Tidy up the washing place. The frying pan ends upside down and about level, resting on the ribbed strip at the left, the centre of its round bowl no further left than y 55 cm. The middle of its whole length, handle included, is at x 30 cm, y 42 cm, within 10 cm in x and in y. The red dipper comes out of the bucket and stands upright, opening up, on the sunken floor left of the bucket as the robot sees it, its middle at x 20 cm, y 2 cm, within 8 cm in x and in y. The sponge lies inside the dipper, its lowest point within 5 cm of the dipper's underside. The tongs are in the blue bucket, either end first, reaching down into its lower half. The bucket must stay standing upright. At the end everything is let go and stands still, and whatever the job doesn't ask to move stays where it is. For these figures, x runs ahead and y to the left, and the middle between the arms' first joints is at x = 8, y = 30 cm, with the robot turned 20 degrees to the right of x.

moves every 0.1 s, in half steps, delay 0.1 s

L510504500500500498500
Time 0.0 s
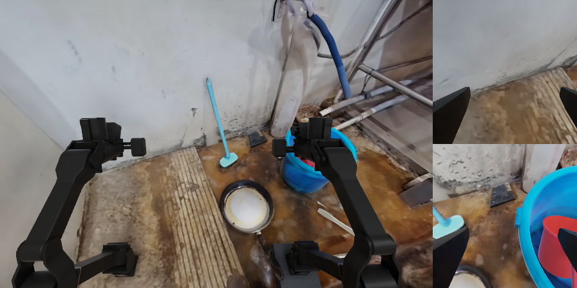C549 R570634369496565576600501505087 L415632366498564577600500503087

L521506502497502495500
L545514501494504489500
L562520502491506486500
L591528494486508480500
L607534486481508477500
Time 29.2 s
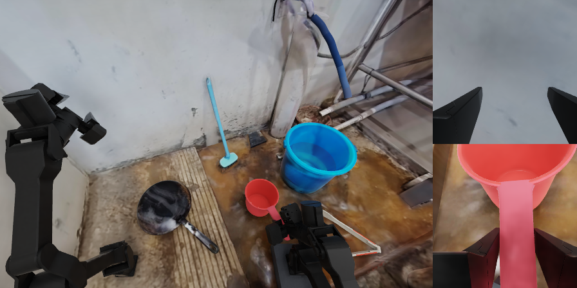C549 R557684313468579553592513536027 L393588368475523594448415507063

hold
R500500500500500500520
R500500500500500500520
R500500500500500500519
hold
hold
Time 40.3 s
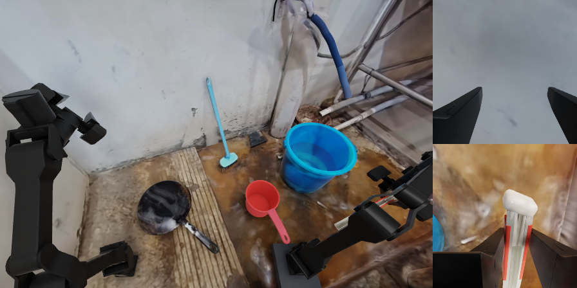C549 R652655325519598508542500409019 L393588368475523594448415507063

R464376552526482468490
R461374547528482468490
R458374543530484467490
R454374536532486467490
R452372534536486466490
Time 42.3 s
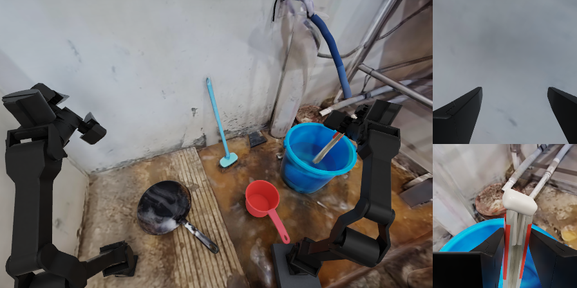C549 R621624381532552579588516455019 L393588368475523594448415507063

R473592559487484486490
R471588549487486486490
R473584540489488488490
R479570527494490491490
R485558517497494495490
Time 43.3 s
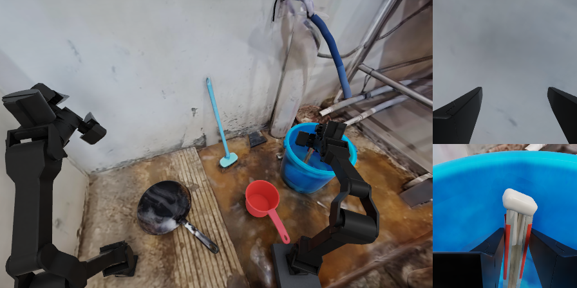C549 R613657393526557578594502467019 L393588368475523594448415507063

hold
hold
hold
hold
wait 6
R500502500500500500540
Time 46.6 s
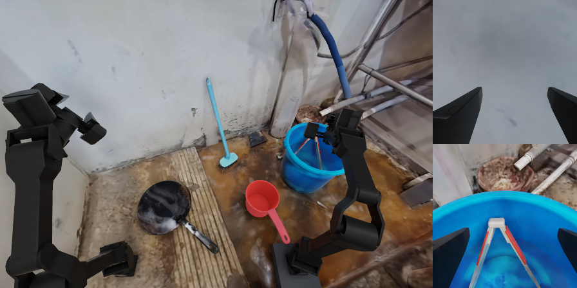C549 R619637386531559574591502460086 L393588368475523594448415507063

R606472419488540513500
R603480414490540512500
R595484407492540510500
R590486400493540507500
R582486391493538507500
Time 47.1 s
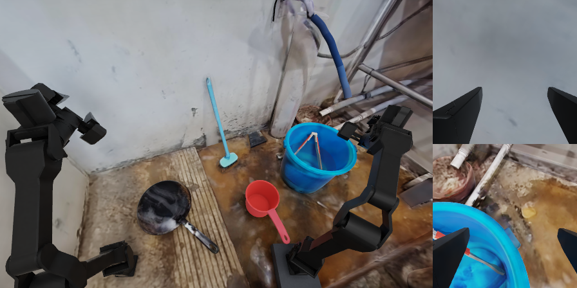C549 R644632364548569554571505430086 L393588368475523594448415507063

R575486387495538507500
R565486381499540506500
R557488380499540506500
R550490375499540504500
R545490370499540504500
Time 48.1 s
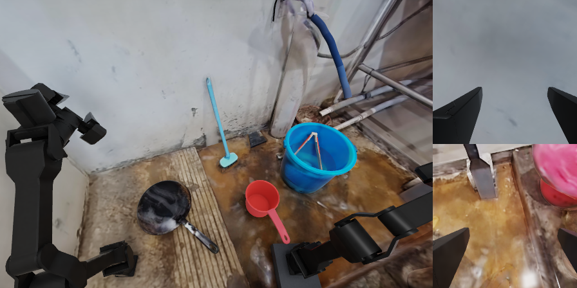C549 R668627300566575511508508401086 L393588368475523594448415507063

R511508365502542502500
R506512368502540502500
R501510373502538502500
R495508397500532500500
R491508418502526500500
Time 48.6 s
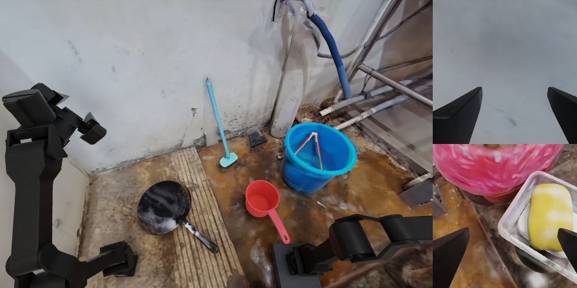C549 R668629268565575489474508404086 L393588368475523594448415507063

R493504446502516500500
R495504464500510500500
R497502486
R499500496
hold
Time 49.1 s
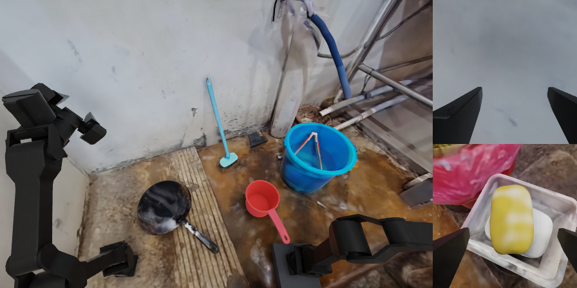C549 R667630260564575484466509406086 L393588368475523594448415507063

hold
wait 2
R507508496
R515518493
R521532492500502502500
R522542489
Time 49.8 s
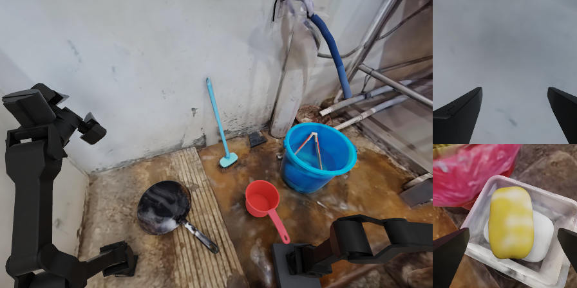C549 R669633259564575484465509407086 L393588368475523594448415507063

R515542493
R506540499
R500530500
R500524500
R500512500500500500478
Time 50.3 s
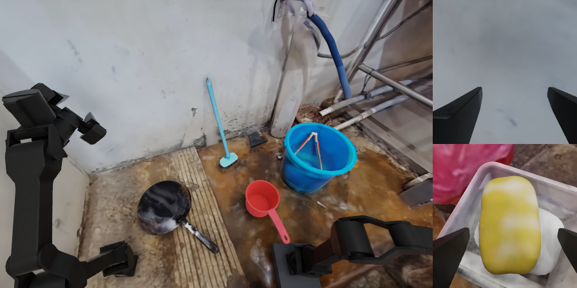C549 R671642258563576483465509407086 L393588368475523594448415507063

R500504500500500500478
R500498500500500500474
R500500500500500500491
R500498500500500498488
R500500500500500500494
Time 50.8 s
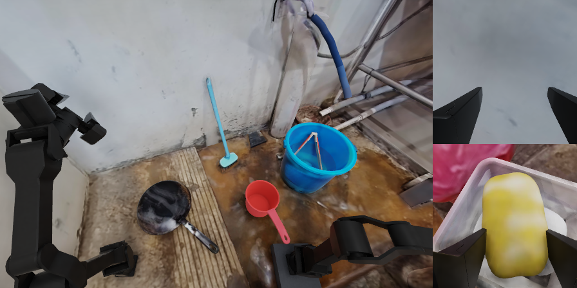C549 R671642258563576484465509407051 L393588368475523594448415507063

R500498500500500500494
R500498500500500500495
R500500500500500500505
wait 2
R500488500
R500476500
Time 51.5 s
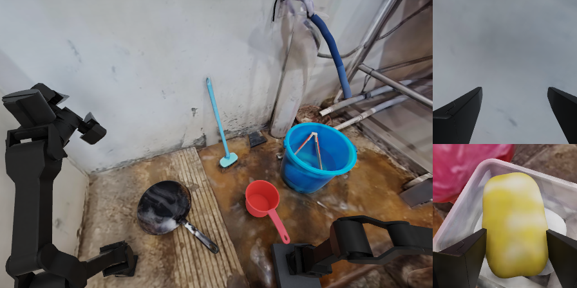C549 R671641258563576484465509407050 L393588368475523594448415507063

R499454506
R496436511500496500500
R479450545499484506500
R460472575498472511500
R437496603497462515500
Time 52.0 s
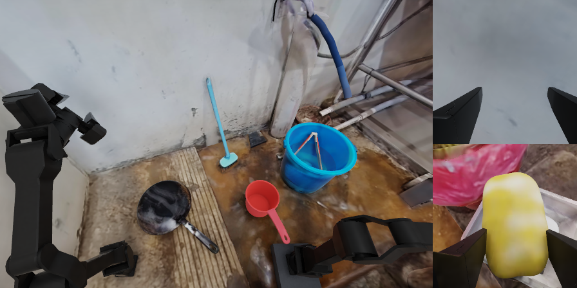C549 R668631266562578489474507404050 L393588368475523594448415507063

R423506612497456515500
R410514610495452515500
R403520604495452515500
R395520595493450516500
R392524589493446518500
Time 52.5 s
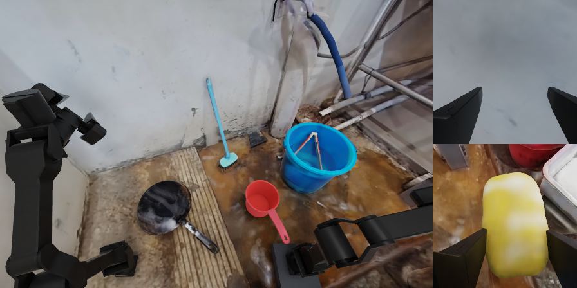C549 R645633292552585509513503401050 L393588368475523594448415507063

R390532582491444518500
R387538578489442518500
R384542571488438519500
R381546567488434519500
R382550561485432517500
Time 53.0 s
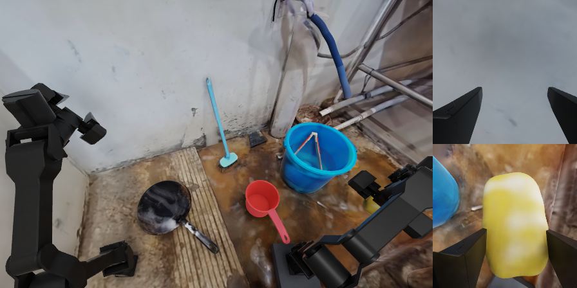C549 R617642312528593522561500421050 L393588368475523594448415507063

R381552557483430518500
R377550549482426514500
R373548546482424512500
R372542542481422508500
R370538541480422504500
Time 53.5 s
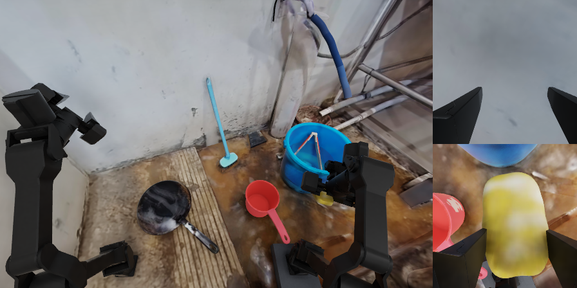C549 R586654325504598518597501474050 L393588368475523594448415507063

R371534530484426501500
R372532524485430499500
R392524512489444498500
R411520502493456497500
R442514497495472497500
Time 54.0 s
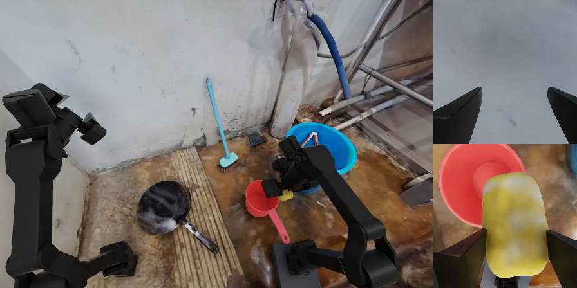C549 R558661330497600506596501528050 L393588368475523594448415507063

R463510497498482498500
R485504499500492500500
hold
hold
hold
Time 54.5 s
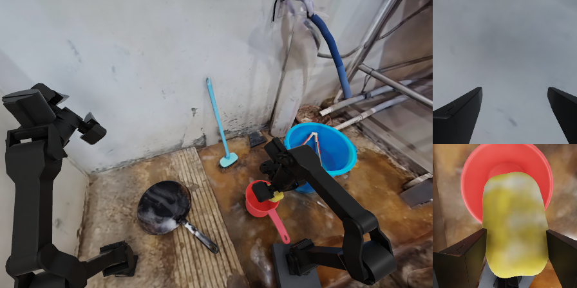C549 R553663330497600505593501536050 L393588368475523594448415507063

hold
R495502507493500497500
R487502517489498496500
R481514528484496493500
R478528533482496491500
R484544524482498491500
R492552512484500493500
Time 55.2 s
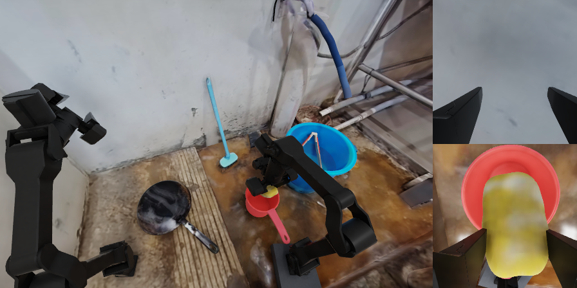C549 R549668336503600492592500538050 L393588368475523594448415507063

R498558502487500495500
R500558502489500496500
R500558500491500496500
R500558500491500496500
R500558502491500496500
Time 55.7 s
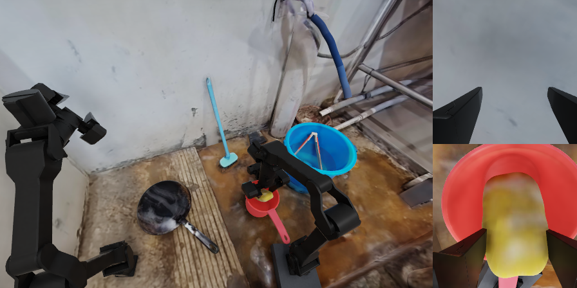C549 R549682336507598482593500538050 L393588368475523594448415507063

R500558500489500496500
R500546500491500496500
R500532500493500497500
R500514502
R500506500
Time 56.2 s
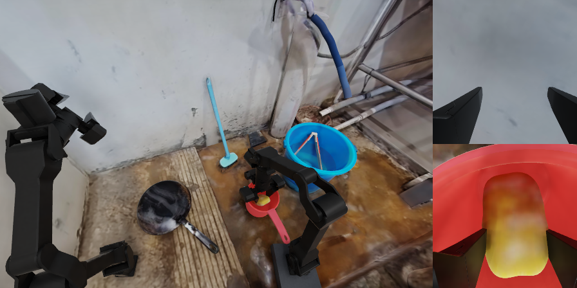C549 R549692336510597476593500538050 L393588368475523594448415507063

hold
hold
hold
hold
R498500500500500500517
R498500500500500500517
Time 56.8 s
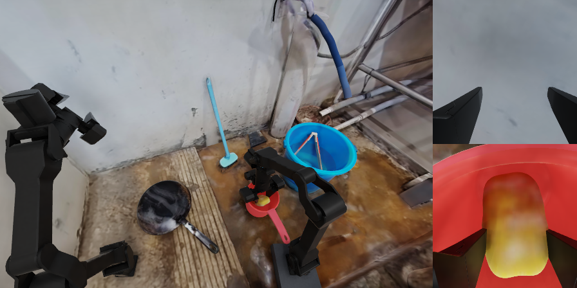C549 R549692336510597476593500538056 L393588368475523594448415507063

R500500500500500500510
hold
hold
hold
hold
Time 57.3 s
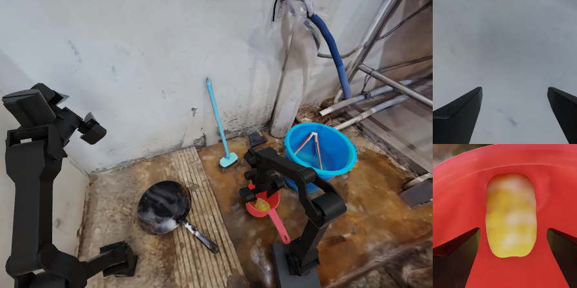C549 R549692336510597476593500538065 L393588368475523594448415507063

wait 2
R500488500
R500476500
R502448500
R502424498
R500404498513498505500
R500394498524498509500
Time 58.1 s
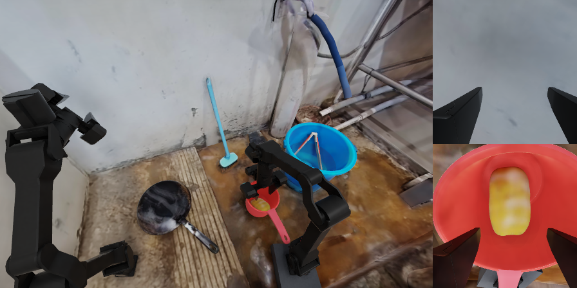C549 R549678336509597478593500538065 L393588368475523594448415507063

R500400498536500515500
R502410498542500518500
R502438498533500514500
R500462500522500510500
R500484500509500504500
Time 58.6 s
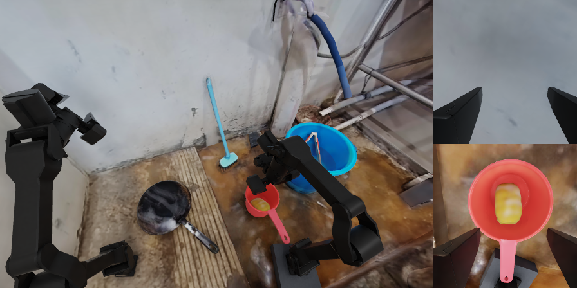C549 R549659336497600507592500538065 L393588368475523594448415507063

R500494500
hold
hold
hold
hold
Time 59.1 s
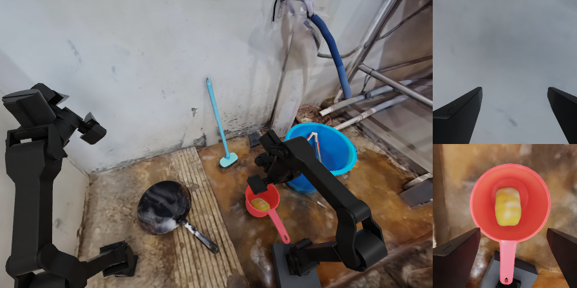C549 R549659336496600508592500538065 L393588368475523594448415507063

hold
hold
hold
hold
hold
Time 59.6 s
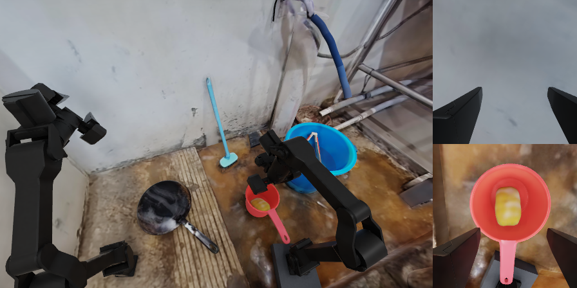C549 R549659336496600508592500538065 L393588368475523594448415507063

hold
hold
hold
hold
hold
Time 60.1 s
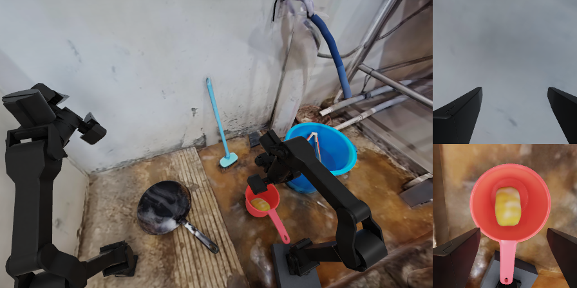C549 R549659336496600508592500538065 L393588368475523594448415507063

done
